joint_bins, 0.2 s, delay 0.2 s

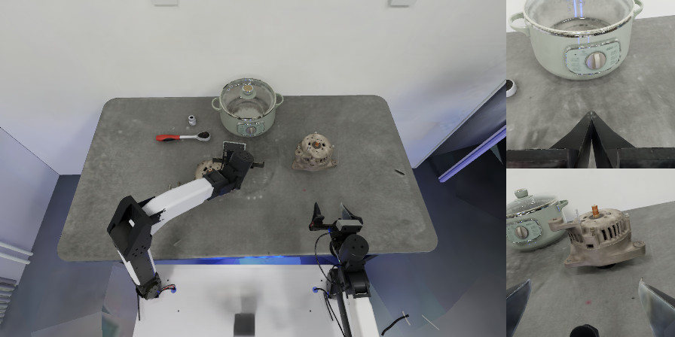R joints 5 0 6 -14 -3 14, 233 -275 155, 98 13 -17, 8 -97 -25, 88. L joints -46 102 75 -7 -34 -19, 421 14 184, 86 -11 -50, -13 -99 -1, 0. Camera -107 -16 979, 50 -1 -86, 0 -100 1

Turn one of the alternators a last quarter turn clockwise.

128 128 128 128 128 128 255 115 149 151 102 107 98 0
